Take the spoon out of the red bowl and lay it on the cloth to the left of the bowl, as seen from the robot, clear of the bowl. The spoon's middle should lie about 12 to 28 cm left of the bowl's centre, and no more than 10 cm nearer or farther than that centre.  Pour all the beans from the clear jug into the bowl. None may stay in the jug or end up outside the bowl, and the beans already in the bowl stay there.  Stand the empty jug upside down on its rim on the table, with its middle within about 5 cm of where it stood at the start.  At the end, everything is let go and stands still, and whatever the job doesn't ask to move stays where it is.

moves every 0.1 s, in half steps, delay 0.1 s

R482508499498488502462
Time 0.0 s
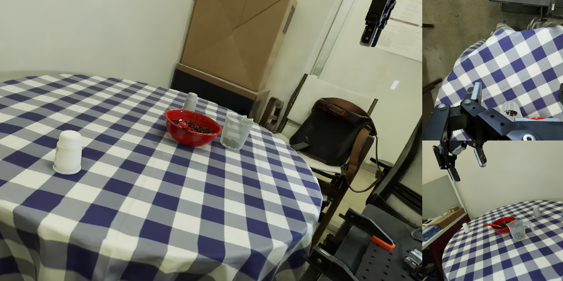C522 R585493408515599502444510418088e633401304

R465518498495476507462
R445528498494464509464
R433536498492456514474
R427542499490452514483
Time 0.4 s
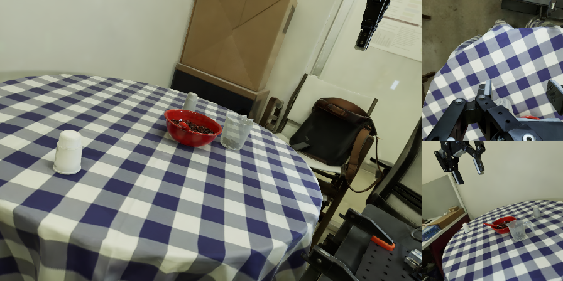C522 R582494408514599502450509414067e633401305

R422544498491448516493
R422544498491448516500
R420544498491446516500
R423544500491446516500
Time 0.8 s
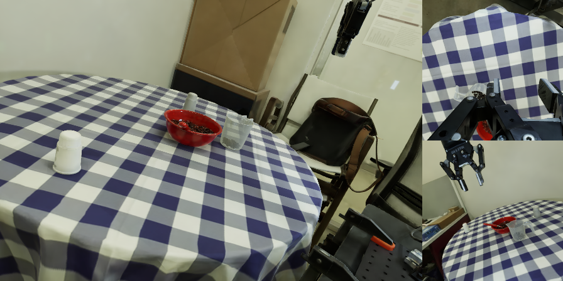C522 R570500407507600500476502403050e630400311

R421544502489446516500
R421542504489446516500
R420540508491446516500
R419540511491446516500
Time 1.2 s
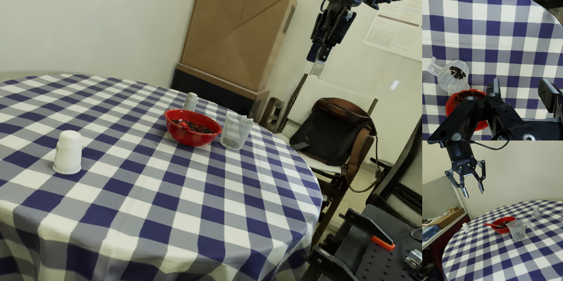C522 R559507405500600496503496400050e625400317

R419542511491446516500
R419542511491446516500
R419544513493446516500
R419546515492448514500
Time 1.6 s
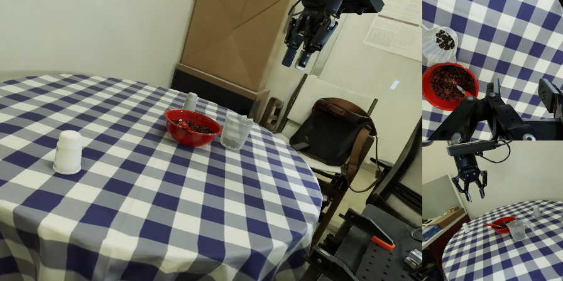C522 R548513405494599489529492405050e617400323

R419546515492448514500
R418548517492446514500
R418550517493446516500
R418552519493446516500
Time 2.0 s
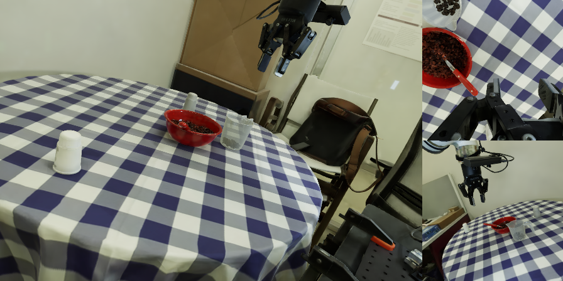C522 R537520404491598483554490416050e606401330

R418552517492446514500
R417554515492446514500
R417556511490446514500
R416558509488444514500
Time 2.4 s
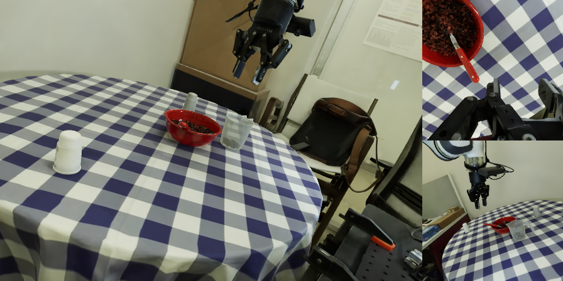C522 R526527406489597478574493433050e594406336

R419562511488444512500
R425562513488448512500
R434558516488454512500
R444552516488462510500
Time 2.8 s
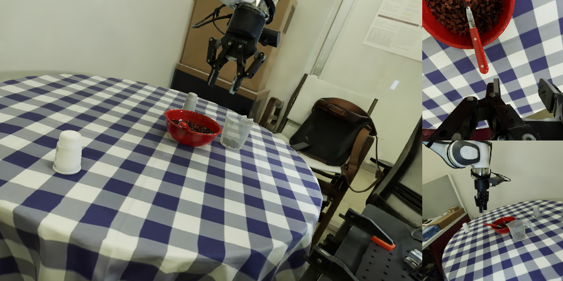C522 R515537406491596472589495456050e583412342

R462532513489474508500
R468526512491480508500
R471520509491482508500
R475518507491484508500
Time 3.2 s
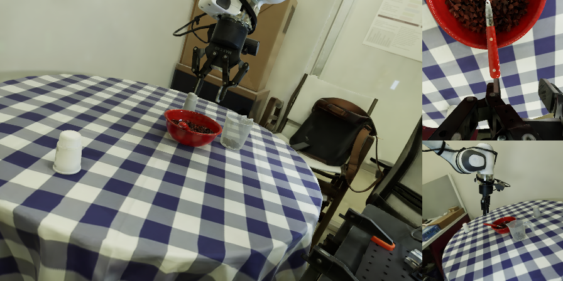C522 R510543408493595468595497468050e576418347

R477518506491486508500
R481516506493488507500
R482514503493488505500
R482512501493490505500
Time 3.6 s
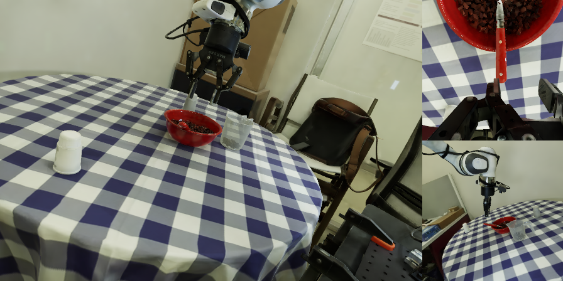C522 R508546409493594467597498474050e574422350

R482512501493490505500
R484510501493492505500
R488506500493494505500
R492502499493496505500
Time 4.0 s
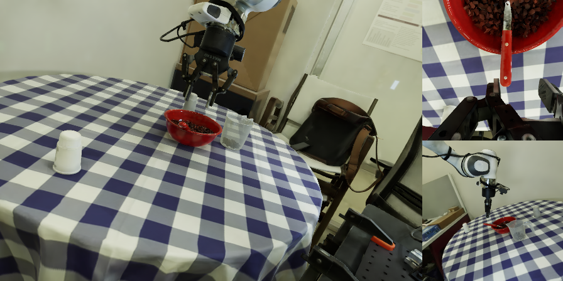C522 R506548409494594466598499478050e572424351

R494498499492496503500
R496494499492498503500
R495494497492498503500
R495496497494498503500
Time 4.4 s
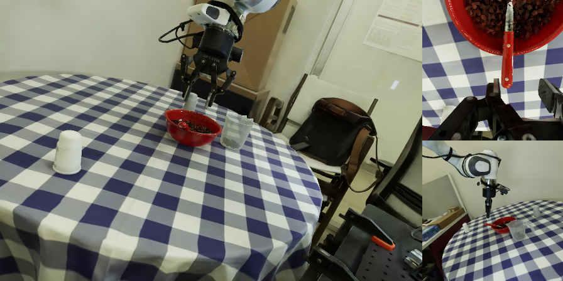C522 R506549409494594465598499479050e572424352

R496498499494498503500
R498498498
hold
hold
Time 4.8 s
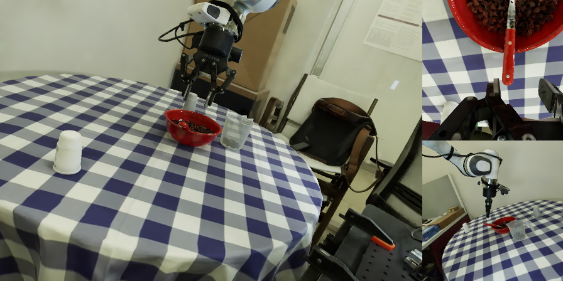C522 R505548409493593463598499480050e572425353

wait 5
R497514492
R493530485
R488544480
R488556476
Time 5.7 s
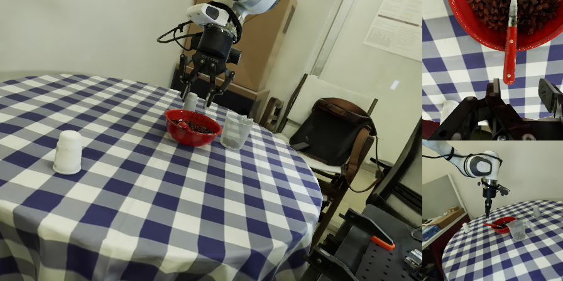C522 R504550408493592462598499480050e571426353

R486562478504502501500
R488564480506504501500
R493558483506504501500
R497550484506502501500
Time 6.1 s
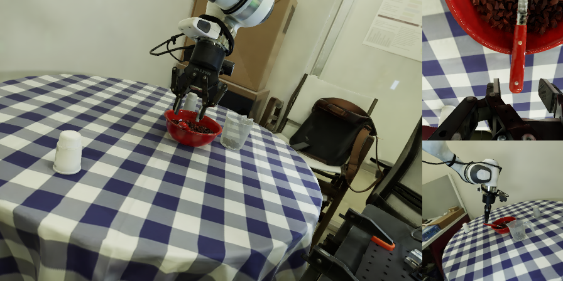C522 R502558404493592461598499480050e569429354

R498532490506502501460
R501518494506500501460
R502508498506500501460
R502504500506500501462
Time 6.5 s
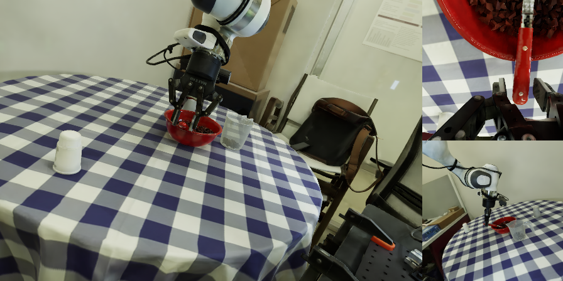C522 R502562403493592461598499480033e567431355

R502504500506502501472
R502504500506502501481
R502504500506500501482
R504504499506500501482
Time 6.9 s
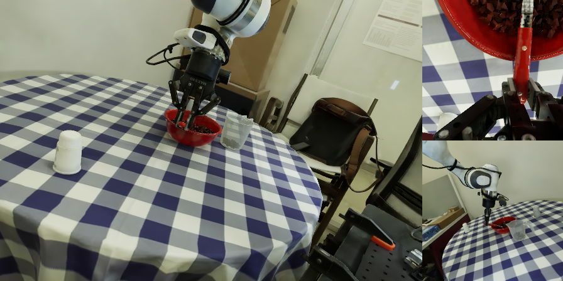C522 R501562403493592461598499479018e567431355

R504504499504500501482
R504502499
R504502501
R504500501
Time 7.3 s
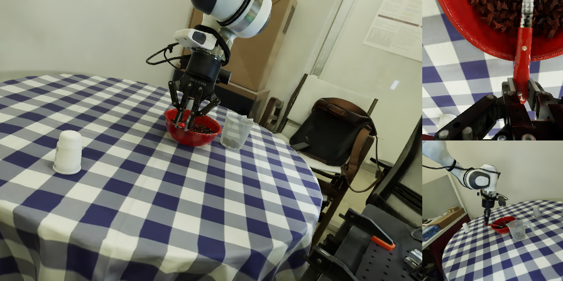C522 R501563402492593463598500479018e567430354

R504500501
R503482491
R501462482
R496436466
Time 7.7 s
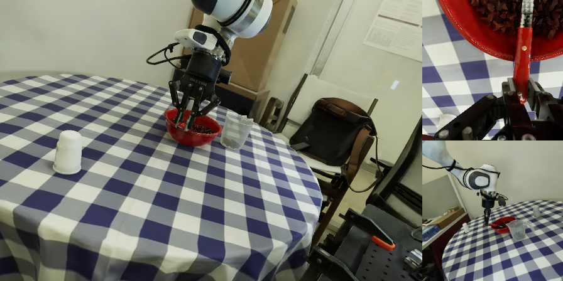C522 R501563403492593463598500479018e567430354

R491410451
R492398445
R495394440
R506420452497502494490
